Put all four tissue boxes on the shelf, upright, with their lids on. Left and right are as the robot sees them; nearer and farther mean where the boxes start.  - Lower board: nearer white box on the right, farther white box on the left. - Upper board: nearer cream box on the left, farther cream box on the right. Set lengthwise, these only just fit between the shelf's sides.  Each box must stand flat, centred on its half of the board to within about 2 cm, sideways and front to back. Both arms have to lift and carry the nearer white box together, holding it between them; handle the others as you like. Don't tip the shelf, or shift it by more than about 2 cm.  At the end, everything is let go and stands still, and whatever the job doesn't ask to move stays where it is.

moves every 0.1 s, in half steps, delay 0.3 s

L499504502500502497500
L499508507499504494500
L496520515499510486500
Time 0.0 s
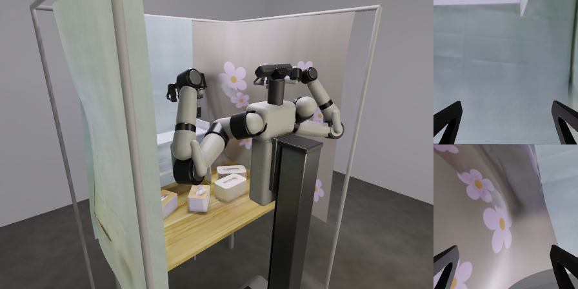C521 R556550597440535572420470448089e639596552 L459550516441537572423499436089e478592431

L495528519498516480500
L491536521496520476500e503494490
L488542524495524472500e500490490
L487550528493524471500
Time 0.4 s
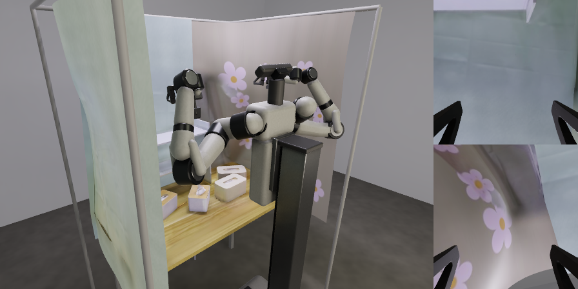C521 R556550597440535572420470448089e639596552 L458553519447542574420504440089e477592431

L491546529493524471500
L493540528495524472500
L491540526495524472500
L491540526496524473500
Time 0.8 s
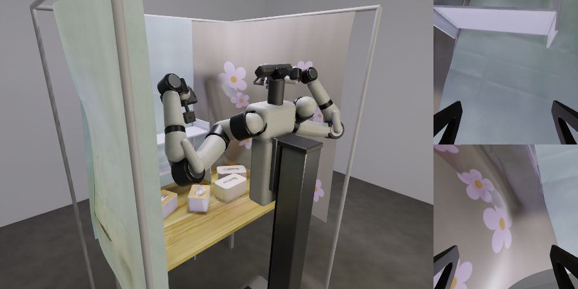C521 R556550597440535572420470448089e639596552 L455562523470553579414520454089e477592431

L490536525496522473500
L491536526496524473500
L491534526496524473500
L490532525496524473500e472468518
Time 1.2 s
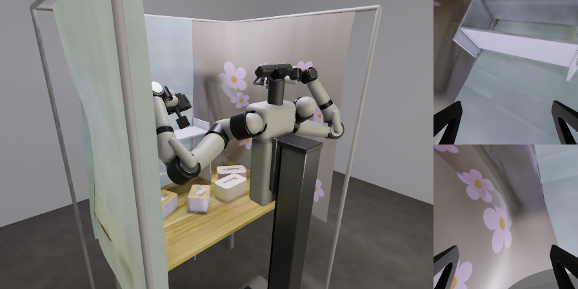C521 R556550597440535572420470448089e639596552 L453573529496560580414538467089e473590433

L488530527498524475500e471464520
L490536525495522475500
L492532525495522475500
L495522527495518475500
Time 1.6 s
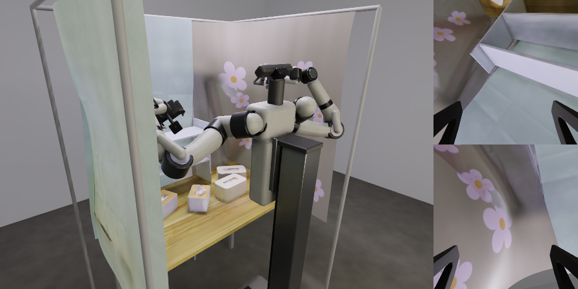C521 R556550597440535572420470448089e639596552 L451581534520560578419554479089e468587437

L500516528496516476500
L508518528494512476500
L511520530491508477500e483460527
L518518531487504479500e485444518
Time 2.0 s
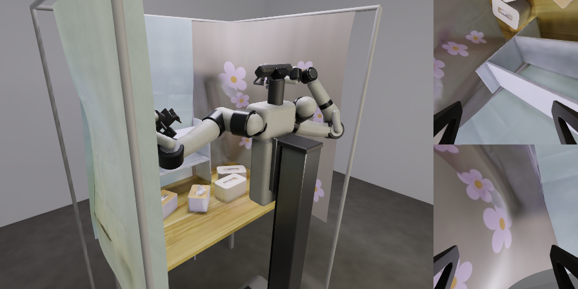C521 R556550597440535572420470448089e639596552 L450593540546557568430571487089e461582445

L517516530484498482500
L524512530483494483500
L531518531480492483500
L538516532476488485500
